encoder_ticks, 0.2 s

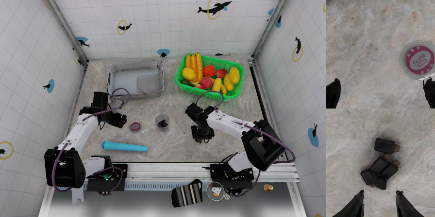R joints 41 83 46 -54 0 34, 165 -167 43, -1 -1 -100, 10 -100 1, 35. L joints -4 68 43 -43 9 19, 255 264 98, 37 -17 -91, -41 -91 0, 92. Camera -176 -29 971, 48 5 -87, 2 -100 -5
2516,2992,2567,1435,2043,2431,35,2000,2820,2534,1560,2145,2264,92

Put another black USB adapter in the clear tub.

2516,2992,2567,1436,2043,2432,35,2000,2820,2534,1560,2145,2264,92
